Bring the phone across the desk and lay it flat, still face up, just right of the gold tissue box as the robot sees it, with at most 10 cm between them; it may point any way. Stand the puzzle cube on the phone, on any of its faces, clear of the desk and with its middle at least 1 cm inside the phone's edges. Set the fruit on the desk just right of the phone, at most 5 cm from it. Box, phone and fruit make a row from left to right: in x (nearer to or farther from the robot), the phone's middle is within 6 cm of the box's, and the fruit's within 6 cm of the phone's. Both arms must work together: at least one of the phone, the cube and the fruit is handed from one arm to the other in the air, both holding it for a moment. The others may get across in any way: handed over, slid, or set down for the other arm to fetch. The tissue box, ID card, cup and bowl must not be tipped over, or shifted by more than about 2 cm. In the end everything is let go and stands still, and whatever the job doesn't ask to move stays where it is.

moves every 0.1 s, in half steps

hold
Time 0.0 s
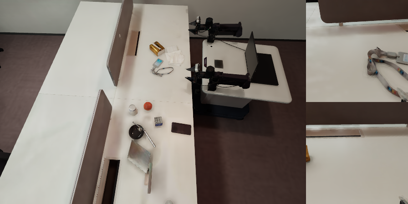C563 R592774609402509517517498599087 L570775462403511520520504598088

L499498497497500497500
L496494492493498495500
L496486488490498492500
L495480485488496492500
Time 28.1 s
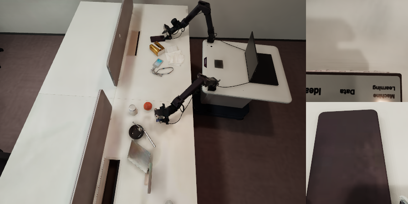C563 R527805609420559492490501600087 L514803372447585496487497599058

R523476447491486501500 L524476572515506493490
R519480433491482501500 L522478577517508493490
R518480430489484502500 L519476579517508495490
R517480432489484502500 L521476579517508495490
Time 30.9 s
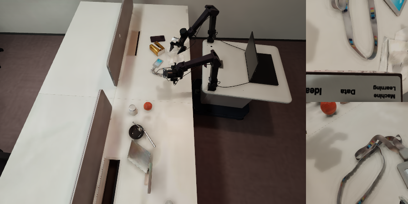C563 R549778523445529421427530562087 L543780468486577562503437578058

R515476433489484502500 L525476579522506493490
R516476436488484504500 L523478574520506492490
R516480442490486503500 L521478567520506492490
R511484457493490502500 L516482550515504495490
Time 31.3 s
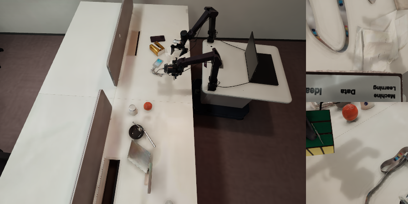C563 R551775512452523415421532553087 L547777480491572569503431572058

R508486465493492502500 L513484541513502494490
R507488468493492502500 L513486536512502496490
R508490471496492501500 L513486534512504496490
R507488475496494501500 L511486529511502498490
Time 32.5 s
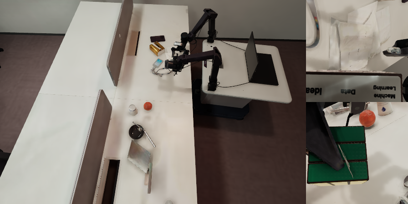C563 R554772502458519411418533546087 L550775491496566575501425566058

R502494494 L506494506
R502496494 L504494506
R501496496 L504494506
L504492506
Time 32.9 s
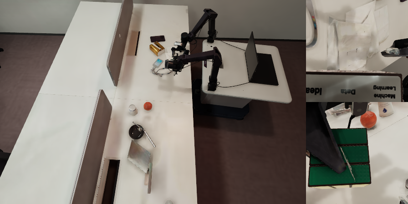C563 R554771502458518411417533545087 L550774491496565576501424566058

L503496503
hold
hold
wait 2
R494498481
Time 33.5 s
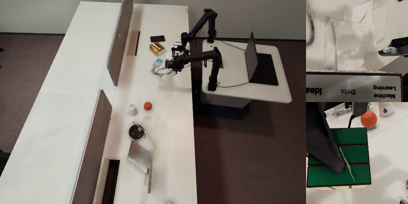C563 R554771501458517411417533545087 L550774492496565576501424565058

R490496461
R486504450
R480512453
R477516462
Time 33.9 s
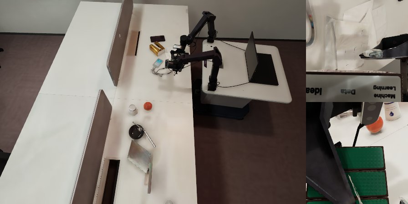C563 R551771492460517410416533543087 L550774492496565576501424565058

R480512467
R486508478
R489506488
R493506495503502499460
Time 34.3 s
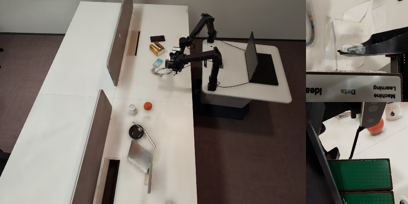C563 R549772487460517410416533544080 L550774492496565576501424565058

R496504501502502501460
R497504503502502501460
R497504501502502501460
R497504501500500500460
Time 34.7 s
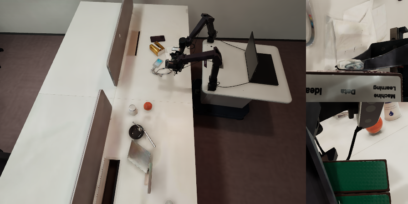C563 R549772487459517410417533544057 L550774492496565576501424565058

R499502502500500500460
L500500500500500500521
L500500500500500500521
L500500500500500500517
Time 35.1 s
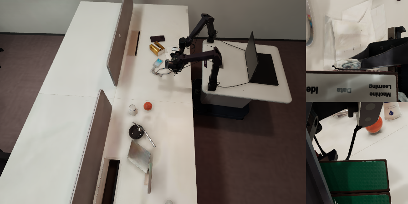C563 R549773487459518410417533544057 L550773492496564577501423564076

hold
hold
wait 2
R499500502 L500488481
L502472465
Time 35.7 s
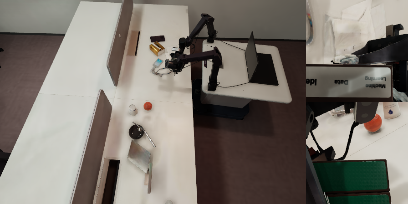C563 R549773488459518411417533545058 L550772490496564576502424565077

R497500509502502501490 L501466454
R497502516 L503468456
R492502535505506498490 L498482457496500501500
R489496551505510498490 L492494457492498504500
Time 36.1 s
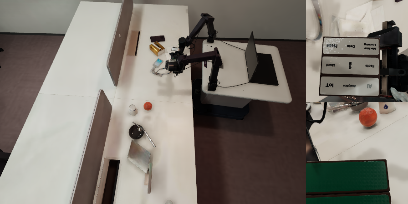C563 R548775492458521412418534547058 L549766482494565575503425566077

R483494566508514496490 L480508453489494507500
R481498574510514495490 L475518451485492507500
R482504576513516494490 L469522449482492509500
R482504576513516494490 L467520448482492510500
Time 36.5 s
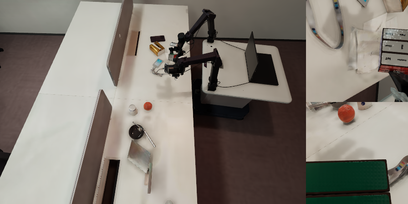C563 R544775506450528418425533557058 L545768473487571569503430572077

R482506574510514495490 L467520448483492511505
R482506574510514495490 L467522448483492511505
R484506575513514494490 L465522448482492510500
R484504577513514494490 L466520446482490510500
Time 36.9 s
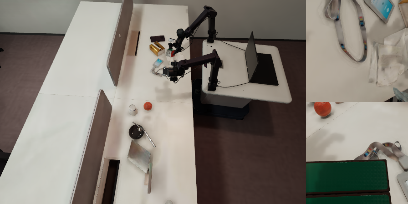C563 R541776521444535425431531566058 L540772464479576561503438578081

R484504575511514493490 L466520446482490510500
R486508576511514493490 L466520446483492511500
R486508576513514494490 L465522448484492509500
R484508575513514494490 L466520446482492510500
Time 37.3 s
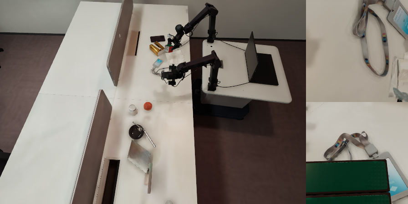C563 R537778535438542434439528574058 L534775454471580553502446584081

R484508575513514494490 L464518445482490510505
R486508576512514491490 L464518445482490510505
R486506576512514491490 L464520445482490510500
R486504576513514494490 L465520443482490510500
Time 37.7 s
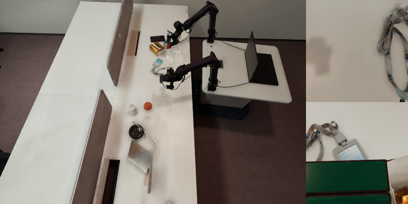C563 R535780550435550443448526582058 L528778445463583543501455589086

R484502575512514496490 L465518443483490511500
R482500574512514496490 L467520444483490511500
R482500574511514493490 L466520446482490510500
R482500574511514493490 L466520446482492510500
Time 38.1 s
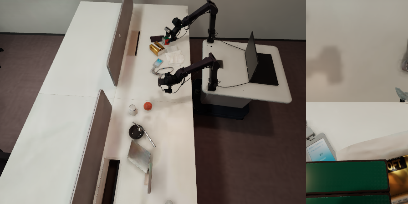C563 R531781565432556453457521588058 L523782436456584533499463593086

R484502575513514494490 L465520443482490510500
R484506575513514494490 L465520441482490510500
R485508573511514493490 L467520444482490510500
R483512573511514493490 L467520442482490510500
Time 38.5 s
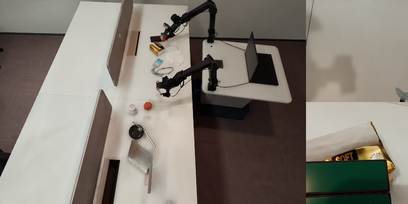C563 R528781579430561464466516593058 L517785426449583522496472596086

R482516574512514491490 L465520441481490512500
R483514573512514491490 L465518441481490512500
R477524566512514491490 L465518443482488510500
R470534562512514491490 L465516441482488510500
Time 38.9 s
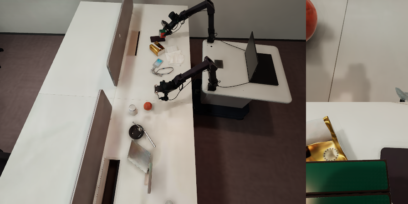C563 R523784593429566475476510597058 L511789417443581511492482598086

R469540557512514491490 L467516442483488511500
R468540555512514491490 L465512441483490513500
R467536552511514493490 L467512444481490512500
R471532547510514495490 L469510449483490511500
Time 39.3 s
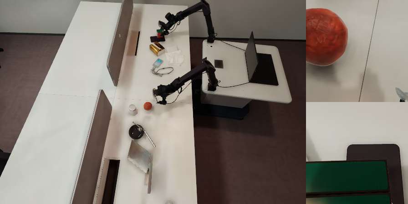C563 R517792603431571486485504599058 L506792408438578500488490599086

R479526537508510494490 L475506457487492508500
R483524526506506496490 L479504463488492509500
R486522516503504497490 L480502467489494507500
R487522512 L481502470489494507500
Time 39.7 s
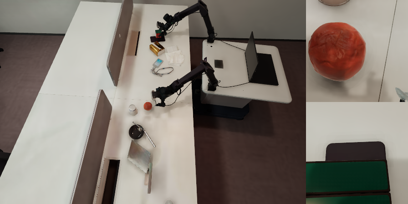C563 R514797607432573491488502599058 L503794403435576495485494599086

R488514511503504499490 L486504474492494506500
R488508511 L487500476492494506500
R491504507 L490500480494496504500
R492508504 L492500480494496504500
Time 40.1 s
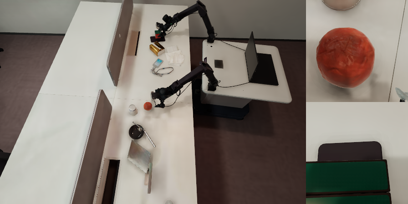C563 R513800608432573492489501599058 L502795401434575492484497599086

R492510504 L490500480494496504500
R490512503 L488500479492496504500
R492508504 L491500482493496502500
R495502502 L492498487495496502500
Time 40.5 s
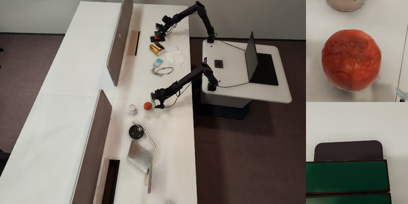C563 R512802608432573492489501599058 L501795399434574490483498599086

R497498503 L493494489497496503500
R497496503 L493496489497496503500
R497498503 L493496489
L493496489
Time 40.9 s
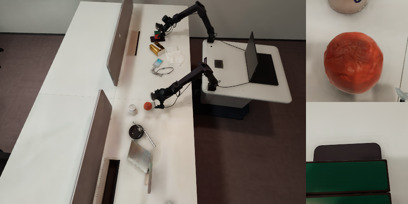C563 R511801609432573492489501599058 L500795399433574489483499599086

L496496492
L498498495
hold
hold
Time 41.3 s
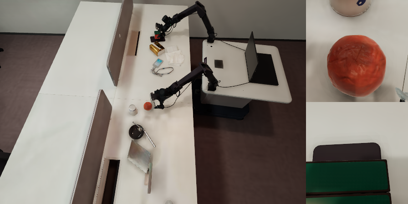C563 R511802609432573493490500599058 L500795398433573488482500598086

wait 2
R500504500 L482520498
R500510500 L463542498
R501514498 L456556499
R500514500 L456556499
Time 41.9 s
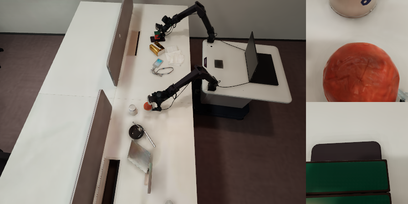C563 R511803609432573493490500599058 L494803396434574487481500598086

R501516498 L460542501
R503518499 L466534501
R503516499 L476522502
R501512498 L483514500
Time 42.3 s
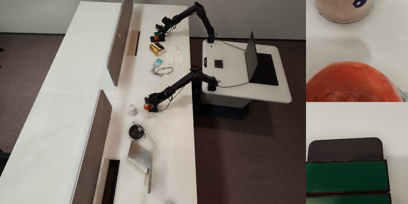C563 R511805609432573493490500599058 L488810397433573488482500598086

R501506498500500500521 L491504501499500502460
R501504498500500500521 L497500503500502500460
R503504499500500500517 L499500502500502500460
R503504499 L501500503500500500460
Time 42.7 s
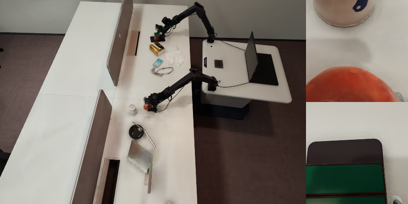C563 R511806609432573493490500599076 L487810397433573488482500598070

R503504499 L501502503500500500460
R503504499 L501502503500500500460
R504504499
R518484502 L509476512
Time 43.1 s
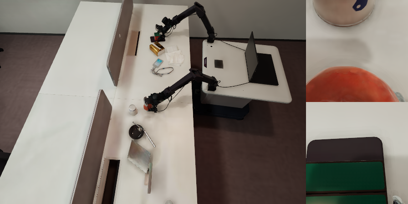C563 R512806609432573493490500599076 L487810397433573488482500598070

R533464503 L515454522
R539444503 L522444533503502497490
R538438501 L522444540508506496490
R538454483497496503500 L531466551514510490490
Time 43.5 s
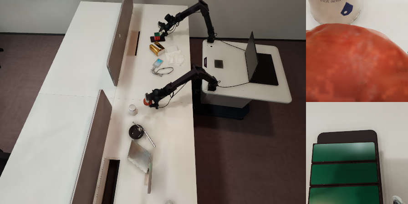C563 R519797609432573493491500600076 L491801402434574490484498599044

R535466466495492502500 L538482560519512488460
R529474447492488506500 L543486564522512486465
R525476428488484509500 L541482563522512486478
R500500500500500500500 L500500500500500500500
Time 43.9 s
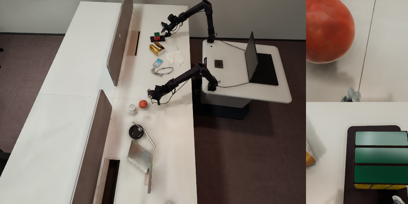C563 R524794601431571486484503599076 L497798412439579503490489599000

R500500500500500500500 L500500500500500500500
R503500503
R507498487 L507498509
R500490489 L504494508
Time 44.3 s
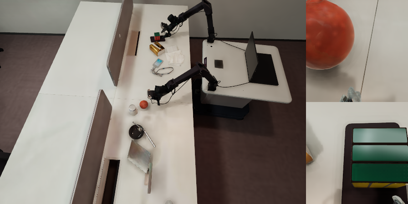C563 R524795602431572488486503599076 L497799411439579501489490599000

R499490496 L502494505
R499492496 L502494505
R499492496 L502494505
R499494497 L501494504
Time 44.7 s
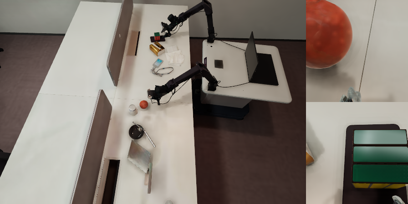C563 R524795602431571488485503599076 L497799412439579502489489599000

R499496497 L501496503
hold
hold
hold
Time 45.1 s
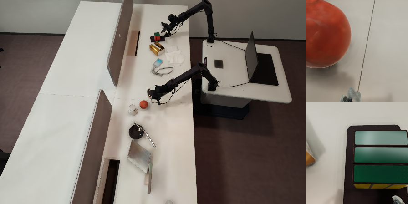C563 R524794602431571487485503599076 L497798412439579502490489599000

hold
L494500492497500503540
L487498483494498504540
L481496474491498507540
L479496469488496509540
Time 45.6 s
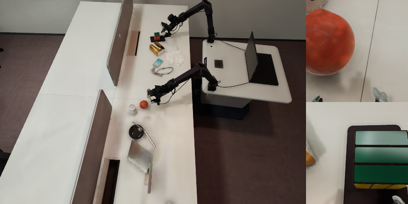C563 R524794602431571487485503599076 L495797410436577500489491599052

L481502470487496506540
L481502470487498506528
L476504471489498507512
L474508470489498507500
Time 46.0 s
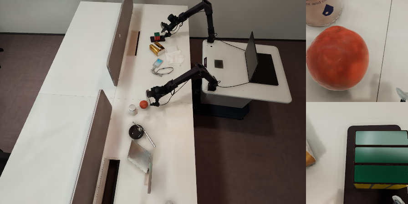C563 R524794602431571487485503599076 L492797406433574495489496599087

L466524475492498504500
L459538484
L472532490
L477530492
